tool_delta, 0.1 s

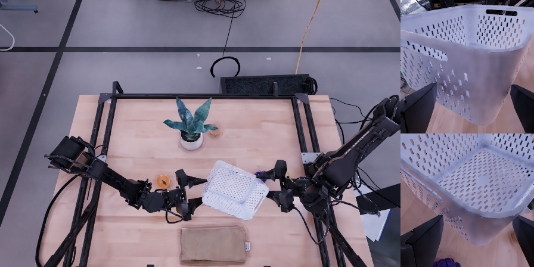R 204 793 175, -85 49 19, -23 -67 71, 59. L 7 797 157, 95 16 26, 9 68 -73, 61. Camera 932, -1 91 42, 100 1 0

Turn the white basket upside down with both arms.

R513514494485510477497 L512487494506510527497
